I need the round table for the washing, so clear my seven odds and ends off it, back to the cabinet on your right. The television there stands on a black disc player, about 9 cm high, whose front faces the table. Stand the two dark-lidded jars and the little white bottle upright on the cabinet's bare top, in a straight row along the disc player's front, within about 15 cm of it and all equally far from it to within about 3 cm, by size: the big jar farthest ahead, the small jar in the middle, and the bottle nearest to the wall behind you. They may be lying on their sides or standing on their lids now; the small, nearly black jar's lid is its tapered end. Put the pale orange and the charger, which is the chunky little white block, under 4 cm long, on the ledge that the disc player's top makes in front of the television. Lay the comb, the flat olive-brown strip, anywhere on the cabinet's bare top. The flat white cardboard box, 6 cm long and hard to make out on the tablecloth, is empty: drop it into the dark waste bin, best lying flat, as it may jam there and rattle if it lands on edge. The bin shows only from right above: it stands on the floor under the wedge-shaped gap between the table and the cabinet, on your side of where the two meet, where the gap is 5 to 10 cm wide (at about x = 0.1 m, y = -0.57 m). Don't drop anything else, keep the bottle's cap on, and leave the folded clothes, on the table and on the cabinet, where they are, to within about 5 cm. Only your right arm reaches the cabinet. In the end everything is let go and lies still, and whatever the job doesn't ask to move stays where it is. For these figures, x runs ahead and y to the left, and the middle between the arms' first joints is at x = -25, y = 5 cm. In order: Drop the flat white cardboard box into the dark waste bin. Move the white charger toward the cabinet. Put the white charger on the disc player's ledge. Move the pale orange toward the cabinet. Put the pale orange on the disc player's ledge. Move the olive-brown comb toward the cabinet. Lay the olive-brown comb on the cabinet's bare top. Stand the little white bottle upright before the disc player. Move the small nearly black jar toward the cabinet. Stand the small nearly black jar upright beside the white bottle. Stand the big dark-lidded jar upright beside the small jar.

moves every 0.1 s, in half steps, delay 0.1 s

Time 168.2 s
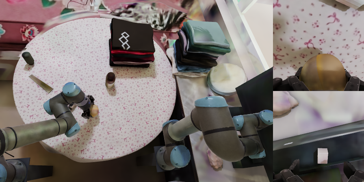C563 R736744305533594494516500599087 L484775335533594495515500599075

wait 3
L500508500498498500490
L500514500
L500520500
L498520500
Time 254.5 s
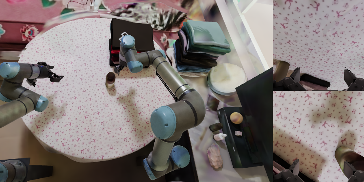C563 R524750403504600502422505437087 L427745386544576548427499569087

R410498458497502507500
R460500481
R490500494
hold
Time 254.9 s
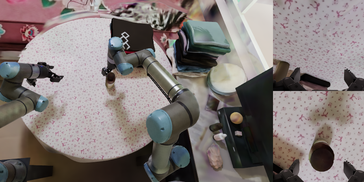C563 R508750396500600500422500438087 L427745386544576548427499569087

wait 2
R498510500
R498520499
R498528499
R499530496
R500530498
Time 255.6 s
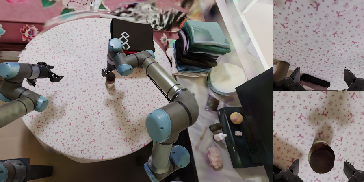C563 R508753396500600501422500438087 L427745386544576548427499569087

R500530498
R500528498
R500528498
R500530498
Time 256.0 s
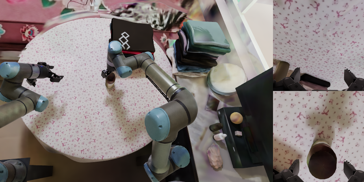C563 R508757396500600501422500438087 L427745386544576548427499569087

R500530498
R500530498
R500530498
R500528498
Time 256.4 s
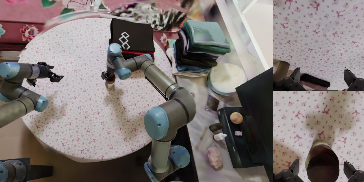C563 R508762396500600501422500438087 L427745386544576548427499569087

R500524498
R500518498
R500514498
R500508498498498500460
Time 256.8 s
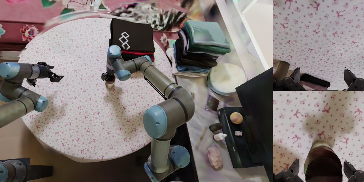C563 R508766396500600501422500438087 L427745386544576548427499569087

R500506498498498500460
R500502498498500500460
R500498502500500500460
R500496502500500500460
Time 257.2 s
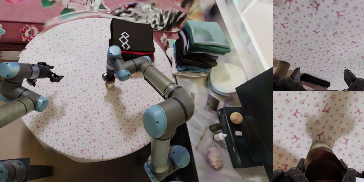C563 R508767395500600500422500438069 L427745386544576548427499569087

R500494502500500500460
R500476502500500500460
R500458502
R510426500
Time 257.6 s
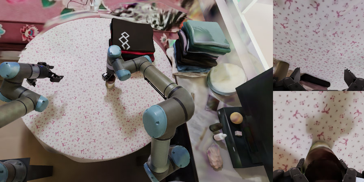C563 R508765395500600499422500437069 L427745386544576548427499569087

R519410495
R533410490
R538422487
R526456490
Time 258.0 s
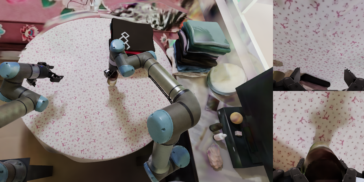C563 R512751394500600499422500437069 L427745386544576548427499569087

R511480495
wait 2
R509498504500502500490
R533498517500506500490
R572498536500514500490
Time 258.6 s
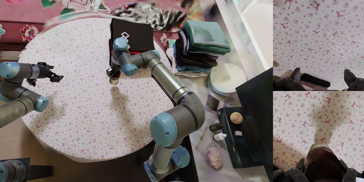C563 R515748393500600499422500438069 L427745386544576548427499569087

R613496553500520500490
R653496565502528500490
R687496569502532500490
R721496565502538500490
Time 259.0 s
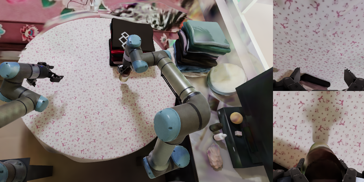C563 R536747403500600500414500449069 L427745386544576548427499569087

R747496555500542500490
R770496537500546500490
R785498515500550500490
R796498490500552500490
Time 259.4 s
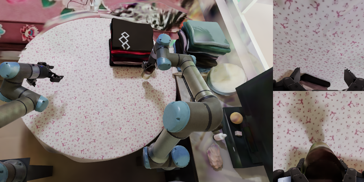C563 R581747412500600500404500474069 L427745386544576548427499569087

R797500463500554500490
R793500435500554500490
R780502407502554500490
R764502382502554500490
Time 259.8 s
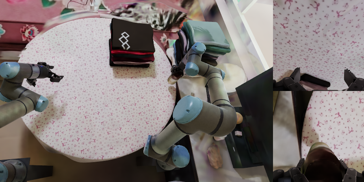C563 R634748404500600499400500507069 L427745386544576548427499569087

R741502363502554500490
R715504351500552500490
R689504344500548500490
R662506343500544500490
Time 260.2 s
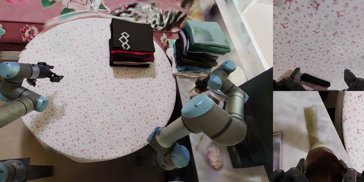C563 R676749380500600500408500539069 L427745386544576548427499569087

R634506347500542500490
R606506358500538500490
R584504375500532498490
R562502397500524498490
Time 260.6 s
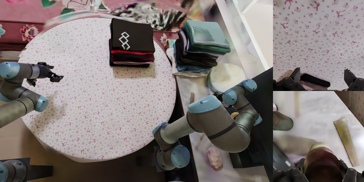C563 R700750353499600500421500561069 L427745386544576548427499569087

R543502422500518500490
R523502451500512500490
R509500479
R501500496
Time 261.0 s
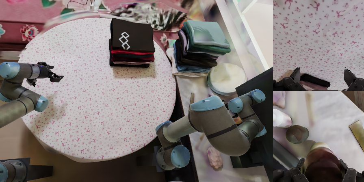C563 R707750340500600500428500569069 L427745386544576548427499569087

hold
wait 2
R502510500
R501522498
R501532498
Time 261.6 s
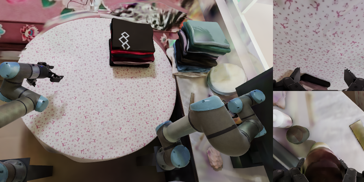C563 R707751340500600500428500570069 L427745386544576548427499569087

R500534498
R500528500
R500524498
R500516498
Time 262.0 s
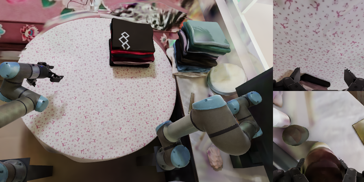C563 R708757340500600500429500570069 L427745386544576548427499569087

R500512498
R500508500500500500519
R500506500500500500519
R500504500500500500519
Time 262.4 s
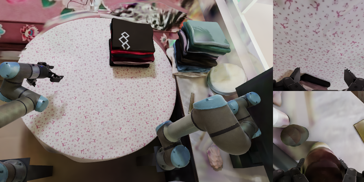C563 R708758340500600500429500570071 L427745386544576548427499569087

R498502499500500502515
R498478499
R498452499
R502412501
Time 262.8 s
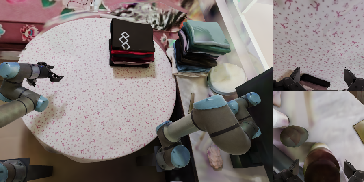C563 R707757339499600500429500570088 L427745386544576548427499569087

R502396501
R489384505
R475386508
R460400512
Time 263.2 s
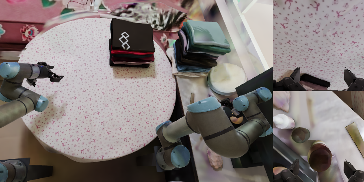C563 R706739340499600500429500570088 L427745386544576548427499569087

R456416513
R467452510
R487478505
hold
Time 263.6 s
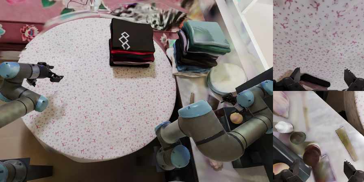C563 R700726341499600500429500570088 L427745386544576548427499569087

hold
hold
hold
hold
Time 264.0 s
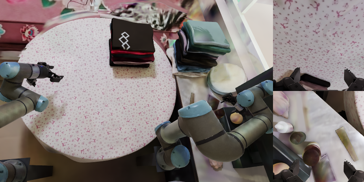C563 R700726341500600500429500570088 L427745386544576548427499569087

hold
hold
hold
hold
